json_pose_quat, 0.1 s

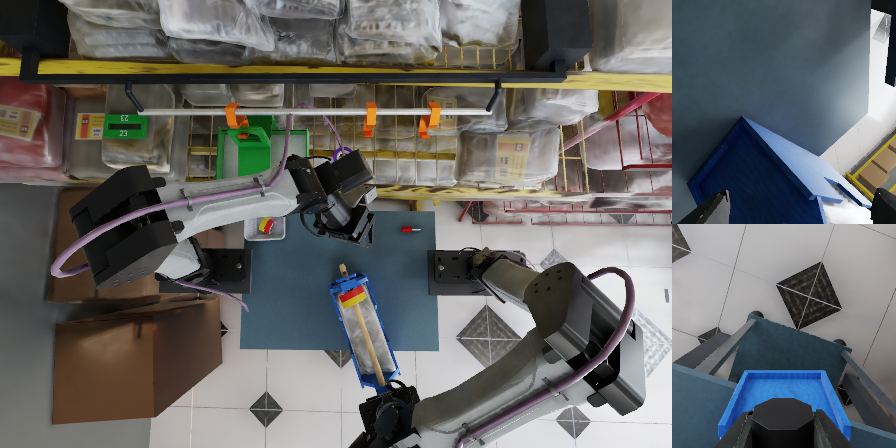R -264 -100 102, -24 -9 -97, -33 94 0, 22. L 57 -39 73, -45 -47 -76, -23 -77 60, 57. Camera 0 -4 775, 13 2 -99, 1 -100 -2
{"right": {"position": [-0.264, -0.100, 0.102], "rotation": [0.125, 0.168, -0.978, 0.023], "gripper": 0.022}, "left": {"position": [0.057, -0.039, 0.073], "rotation": [0.290, 0.921, -0.181, -0.185], "gripper": 0.057}}

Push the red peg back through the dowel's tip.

{"right": {"gripper": 0.020}, "left": {"position": [0.082, -0.085, 0.048], "rotation": [0.350, 0.860, -0.370, -0.015], "gripper": 0.058}}
